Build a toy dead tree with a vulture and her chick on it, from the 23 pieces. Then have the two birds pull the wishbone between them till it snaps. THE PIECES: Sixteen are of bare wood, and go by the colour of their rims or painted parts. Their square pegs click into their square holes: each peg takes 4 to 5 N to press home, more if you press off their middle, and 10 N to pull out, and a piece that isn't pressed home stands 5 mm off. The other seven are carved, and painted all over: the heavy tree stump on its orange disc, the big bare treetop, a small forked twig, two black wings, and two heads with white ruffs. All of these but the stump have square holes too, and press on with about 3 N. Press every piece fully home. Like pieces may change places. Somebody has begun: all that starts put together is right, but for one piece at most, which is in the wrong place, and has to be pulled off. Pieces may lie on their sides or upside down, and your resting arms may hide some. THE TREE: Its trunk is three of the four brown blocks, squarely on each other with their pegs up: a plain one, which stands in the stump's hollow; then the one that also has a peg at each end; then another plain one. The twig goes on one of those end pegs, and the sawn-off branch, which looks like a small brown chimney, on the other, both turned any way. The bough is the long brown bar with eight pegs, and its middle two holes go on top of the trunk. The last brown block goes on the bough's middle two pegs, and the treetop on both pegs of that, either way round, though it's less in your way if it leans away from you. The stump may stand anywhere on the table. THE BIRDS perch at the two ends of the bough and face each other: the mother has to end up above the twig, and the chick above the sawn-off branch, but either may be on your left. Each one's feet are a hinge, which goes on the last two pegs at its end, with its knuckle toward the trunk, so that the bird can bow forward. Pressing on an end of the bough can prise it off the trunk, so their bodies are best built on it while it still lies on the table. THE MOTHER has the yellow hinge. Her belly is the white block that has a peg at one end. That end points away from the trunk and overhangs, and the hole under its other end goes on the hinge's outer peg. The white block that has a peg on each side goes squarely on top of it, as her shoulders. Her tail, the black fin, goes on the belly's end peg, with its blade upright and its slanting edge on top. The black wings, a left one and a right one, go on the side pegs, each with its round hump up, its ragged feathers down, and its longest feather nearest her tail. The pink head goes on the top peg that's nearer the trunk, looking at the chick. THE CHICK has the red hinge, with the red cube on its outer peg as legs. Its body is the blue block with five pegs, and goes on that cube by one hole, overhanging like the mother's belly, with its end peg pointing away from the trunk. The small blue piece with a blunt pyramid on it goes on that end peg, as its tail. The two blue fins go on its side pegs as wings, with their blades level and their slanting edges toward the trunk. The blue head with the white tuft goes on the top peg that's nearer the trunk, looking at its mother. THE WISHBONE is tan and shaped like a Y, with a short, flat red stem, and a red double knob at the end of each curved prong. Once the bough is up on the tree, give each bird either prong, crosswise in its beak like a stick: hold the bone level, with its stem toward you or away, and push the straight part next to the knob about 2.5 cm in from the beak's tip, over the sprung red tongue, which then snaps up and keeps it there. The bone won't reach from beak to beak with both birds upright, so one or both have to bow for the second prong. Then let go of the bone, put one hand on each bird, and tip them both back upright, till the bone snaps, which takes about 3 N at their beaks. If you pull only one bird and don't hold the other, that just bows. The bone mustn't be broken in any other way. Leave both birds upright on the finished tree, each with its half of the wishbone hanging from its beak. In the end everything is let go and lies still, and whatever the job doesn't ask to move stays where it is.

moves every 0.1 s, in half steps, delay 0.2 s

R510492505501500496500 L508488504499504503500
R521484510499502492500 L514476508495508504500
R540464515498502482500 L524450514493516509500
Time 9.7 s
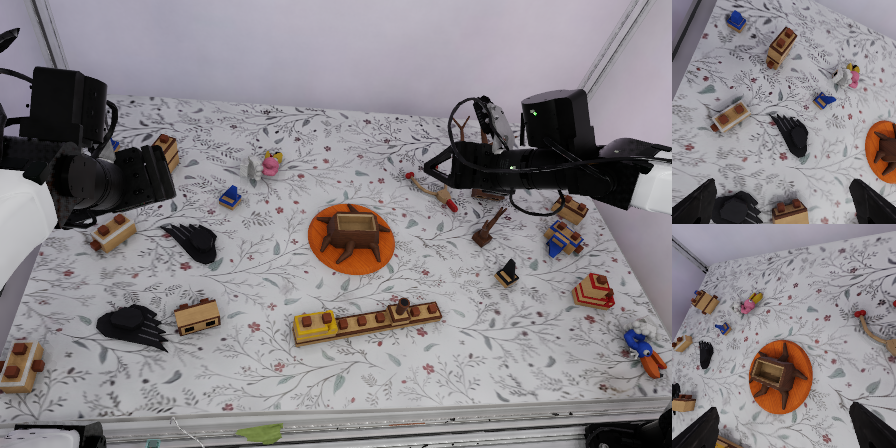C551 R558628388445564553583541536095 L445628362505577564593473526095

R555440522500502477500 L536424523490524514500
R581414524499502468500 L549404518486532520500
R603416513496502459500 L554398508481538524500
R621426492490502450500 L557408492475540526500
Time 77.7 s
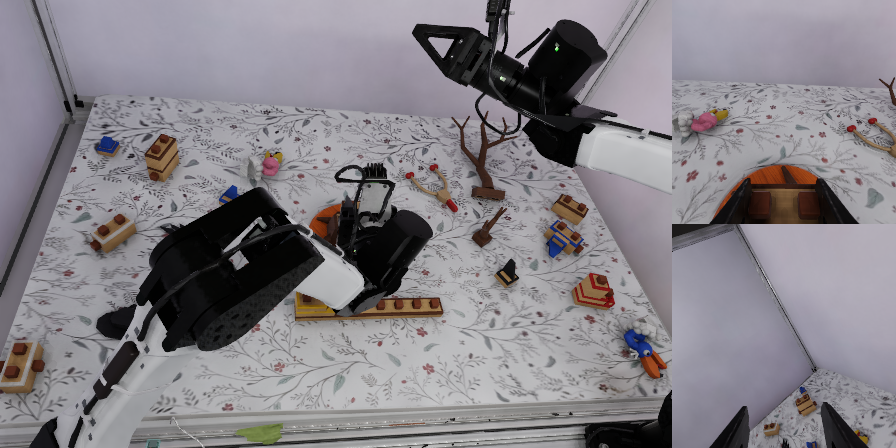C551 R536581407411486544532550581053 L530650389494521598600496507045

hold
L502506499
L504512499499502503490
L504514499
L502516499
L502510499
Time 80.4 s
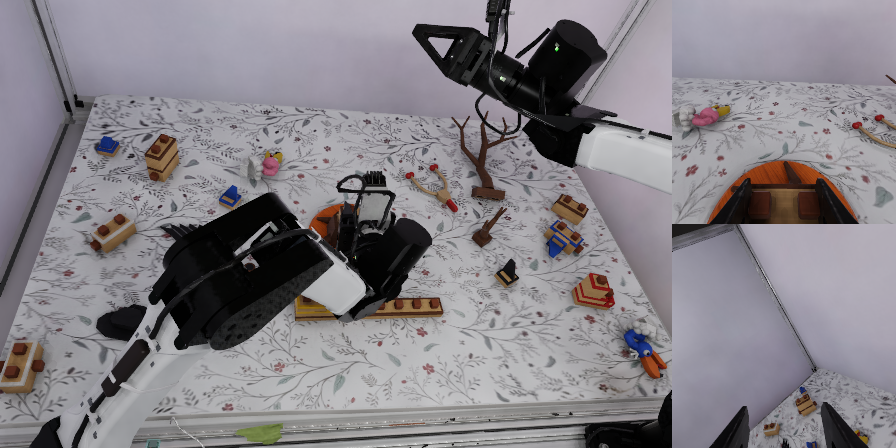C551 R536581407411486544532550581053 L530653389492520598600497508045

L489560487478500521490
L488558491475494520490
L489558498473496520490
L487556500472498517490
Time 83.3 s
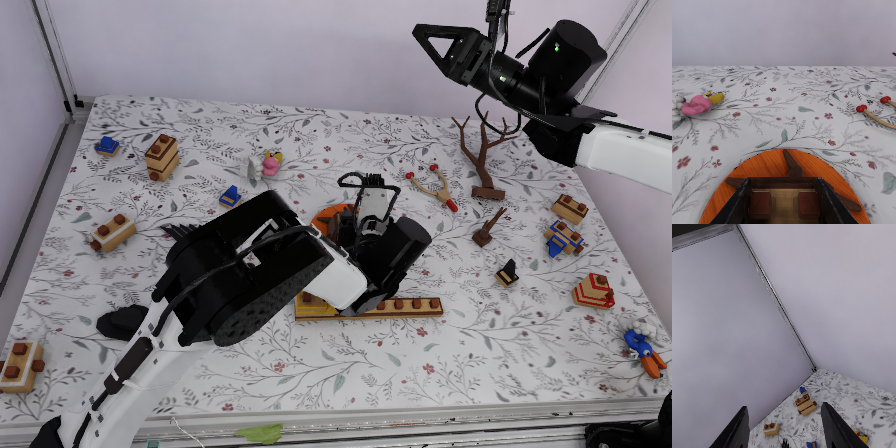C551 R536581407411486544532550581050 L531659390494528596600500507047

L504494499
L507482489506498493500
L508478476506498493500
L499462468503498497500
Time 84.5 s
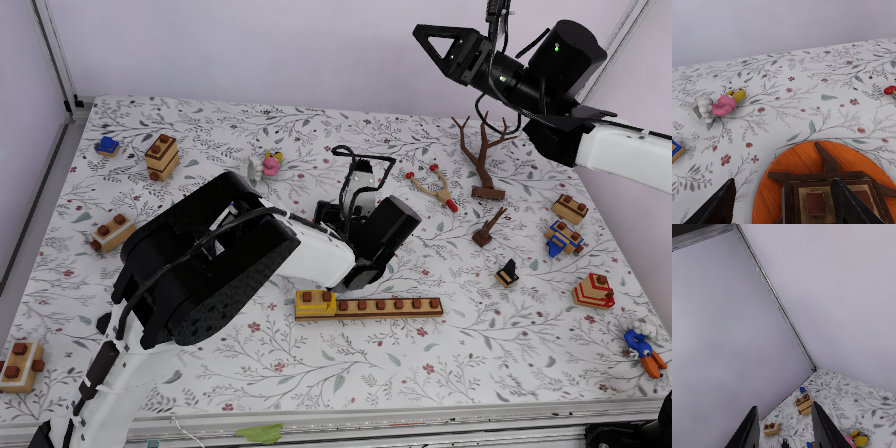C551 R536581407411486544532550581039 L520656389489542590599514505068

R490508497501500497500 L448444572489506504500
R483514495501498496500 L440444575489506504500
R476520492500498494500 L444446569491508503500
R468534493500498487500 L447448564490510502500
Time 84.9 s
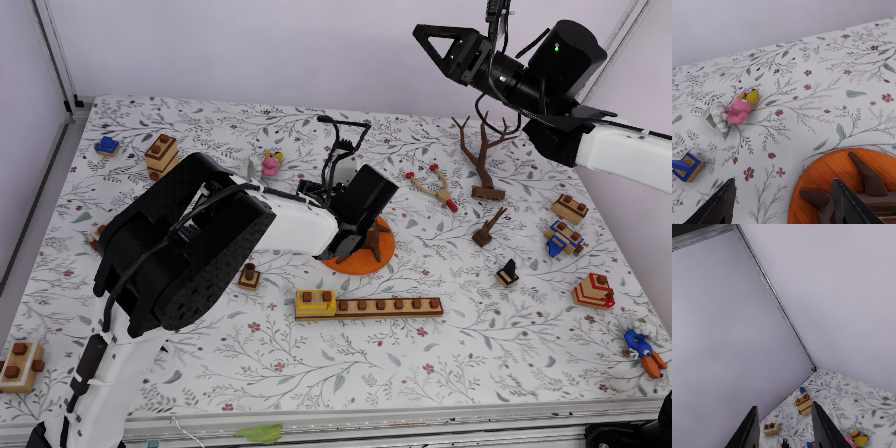C551 R536581407411486544532550581039 L511655397487552585598521502068

R459546492500498483500 L445450560490512502500
R455550493499500481500 L445450560491512499500
R450556493501500478500 L440448558493512498500
R448560491504500475500 L438446557492512496500
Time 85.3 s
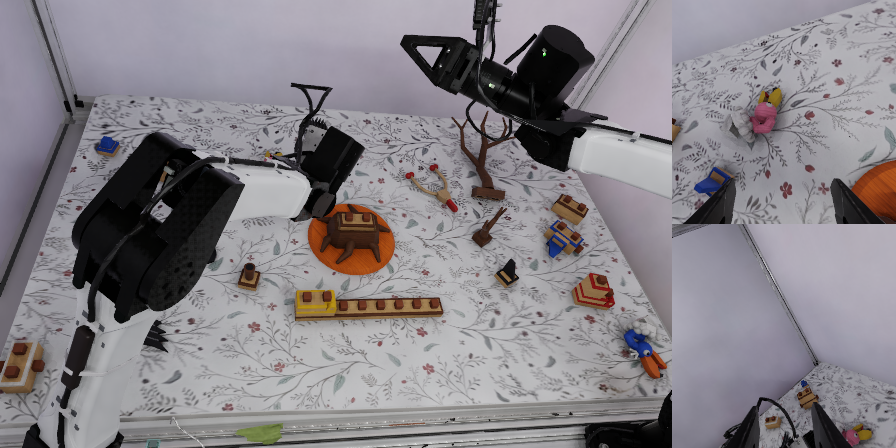C551 R531585405410490541531550581039 L499656404486562577597525497068

R447562490505500473500 L439446554494512496500
R446568488504500471500 L436444553496512495500
R447570483505500468500 L432448548496514495500
R451570482506500470500 L435450543495514493500
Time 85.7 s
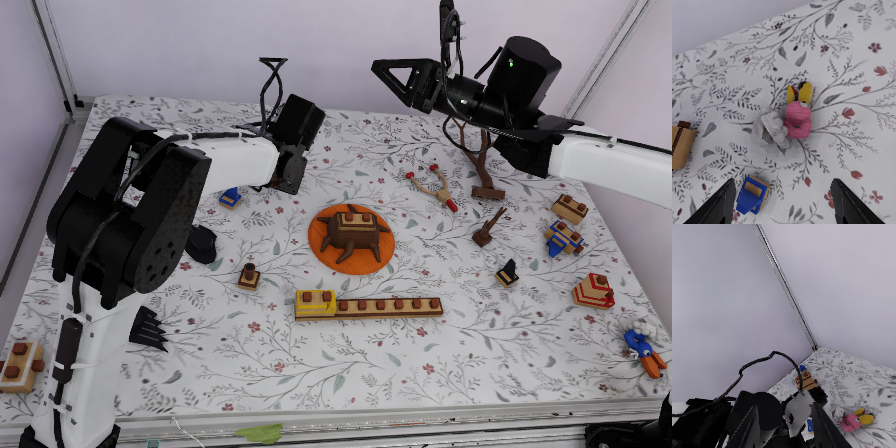C551 R522594401408499538533547582039 L486656409487571569596526492068

R452570479506498470500 L432448542497514492500
R456572478508498469500 L430444541498514490500
R458570477508498469500 L433446537501514491500
R458570473510496469500 L429448532500516489500
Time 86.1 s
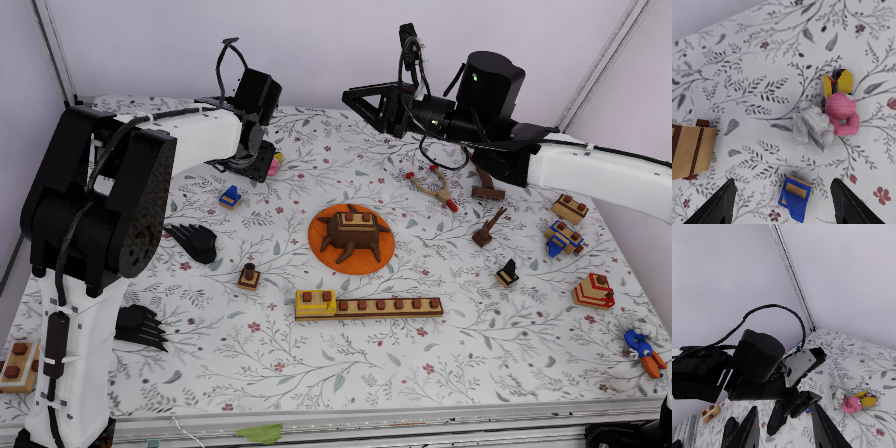C551 R514605396407511535536542583039 L473656411490579560596523486068

R459570470510494469500 L427450529502516489500
R461568469510494469500 L431450527503516486500
R464570466510492469500 L428454524505516485500
R465574464509492467500 L427454522507516485500
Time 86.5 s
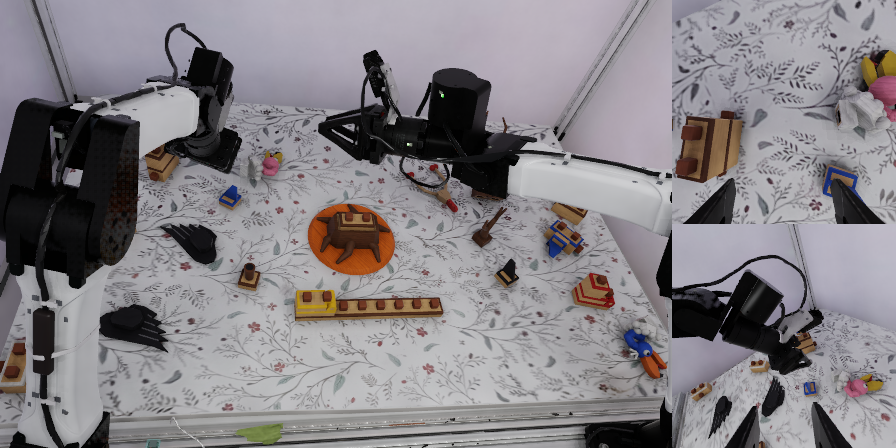C551 R507615390408522532538535586039 L459656411495585552597517482068

R467572463510490469500 L431458521507516485500
R468572460512490468500 L435464520509516484500
R472574457513488465500 L437470521513516484500
R474570458512488468500 L446480520513514484500
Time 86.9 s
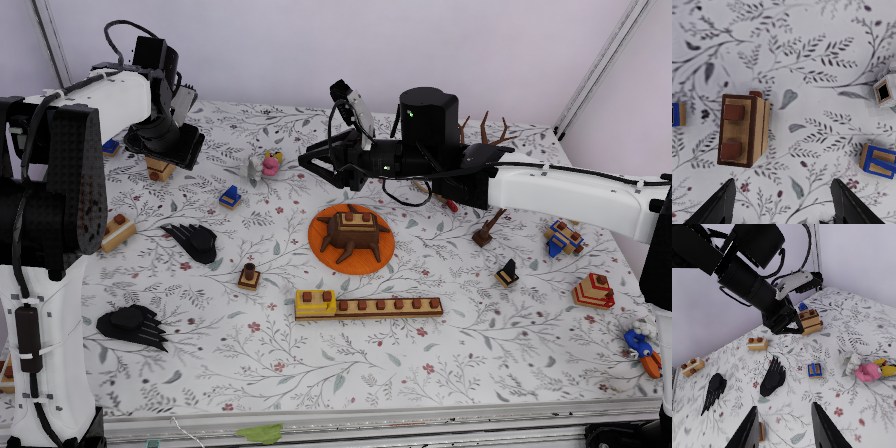C551 R501626383410534527537528589039 L445656408503589545597508478068

R477570455514486467500 L463490528515514488500
R480574452514484467500 L479498535514512493500
R483572453514486467500 L492506541515512494500
R484572450514484467500 L500506540516510496500
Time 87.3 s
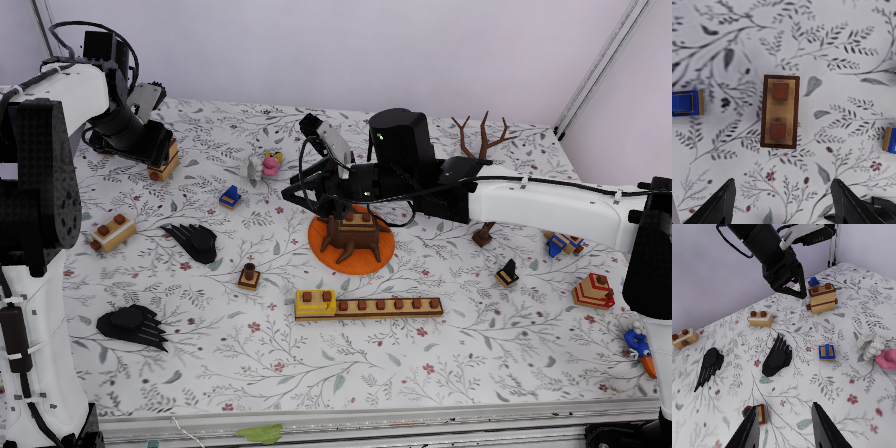C551 R496637375414545522534519592039 L435656406510590543597500477068

R485574448514482467500 L500502540516508498500
R488568451512482468500 L501494542517506500500
R492564456512484470500 L498490541517504500500
R495554463512486474500 L496492542518504502500
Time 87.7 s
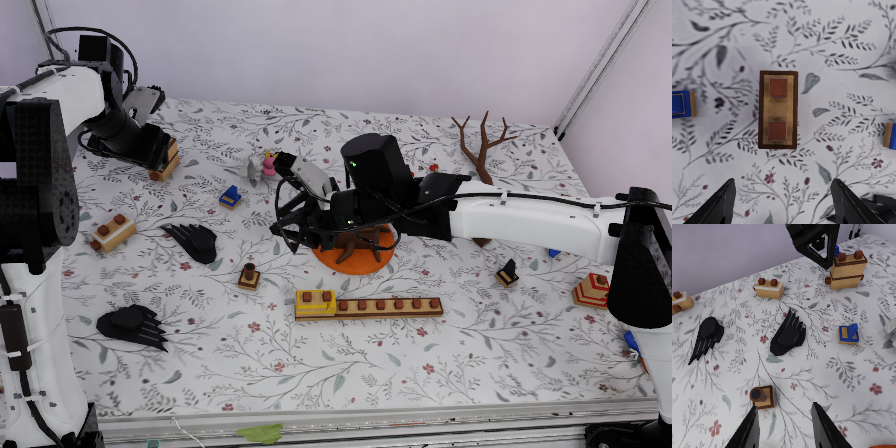C551 R493647366419556518528510595039 L435658406514590542596497474068

R500546470511488477500 L496490542518504502500
R500536477510488481500 L495490540518504502500
R500530483507490485500 L496490536515502501500
R498524490506492487500 L496486529513500502500
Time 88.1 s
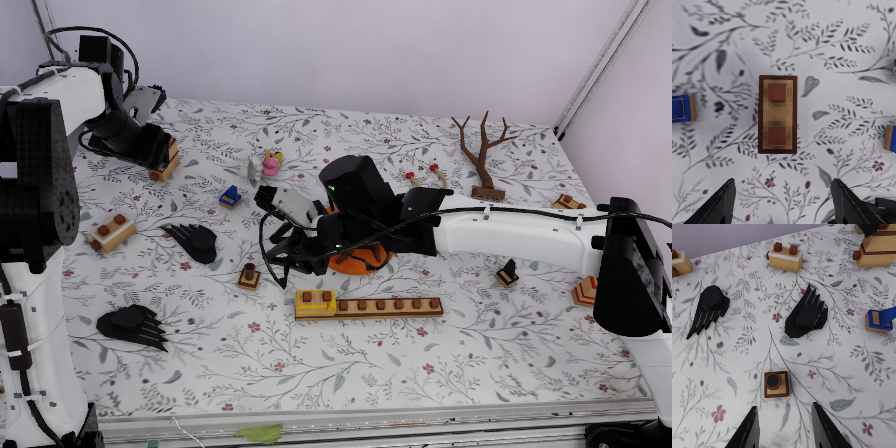C551 R491656359425564514522504598039 L436658407514589543596498472068

R495522493505494490500 L495486521509500501500
R494520496505496492500 L496488512
R493520494505496492500 L497494503
R493520494505496492500
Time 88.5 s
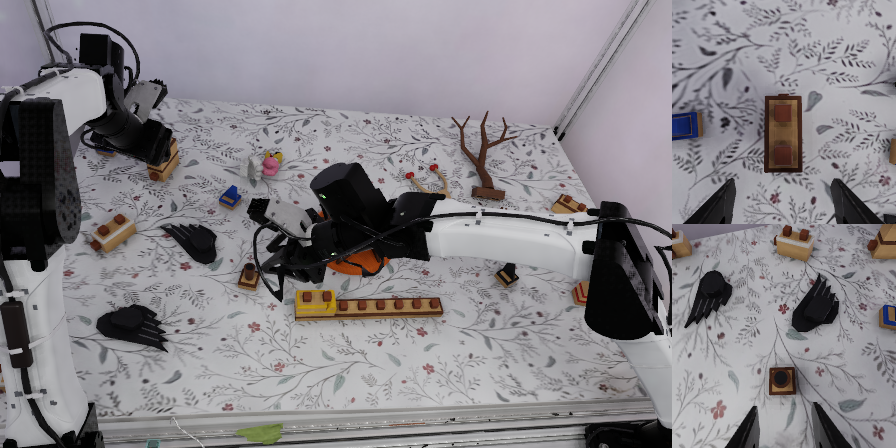C551 R490659358427567513519502598039 L435657411514586548596500471068

R494516496504496492500 L500506494
R497512499504496494500 L500506494
R502508499502498495500 L500506494
R503504501 L502506495
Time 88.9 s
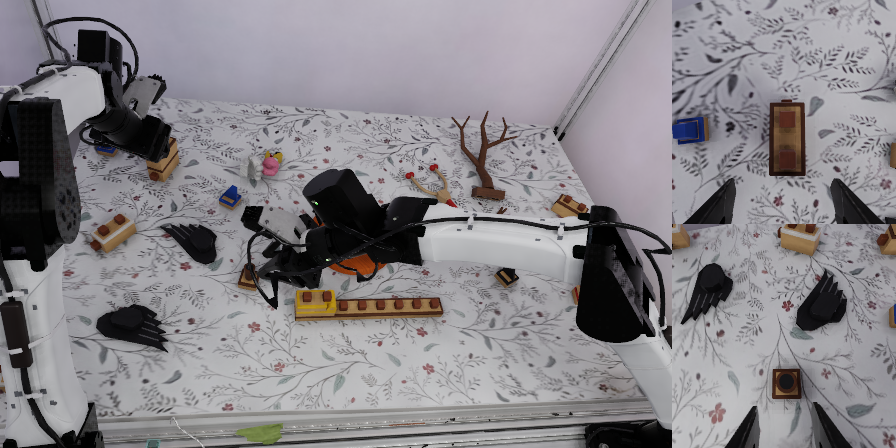C551 R489661357428569512517501598038 L435656412514586549596500472068

R503504501 L502506495
L502506495
R503504501 L501504496
L501504496
L501502496
hold
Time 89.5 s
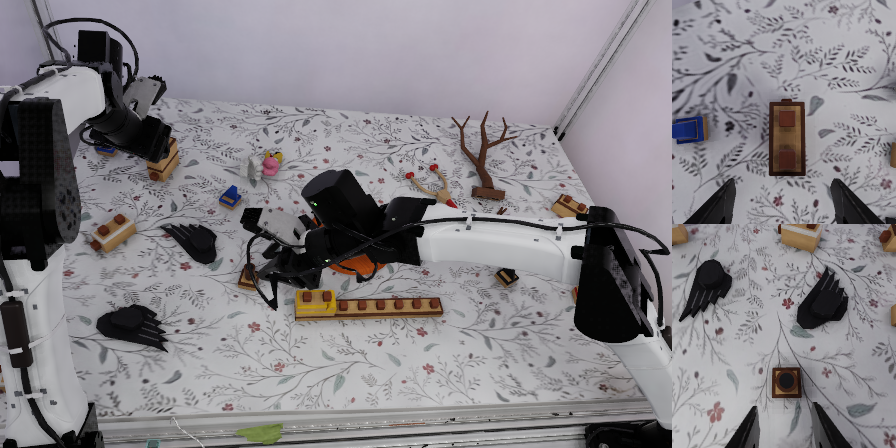C551 R489662357429569512517500599038 L435656412514586549596500472068

hold
hold
hold
R488510502 L507514508500500500486
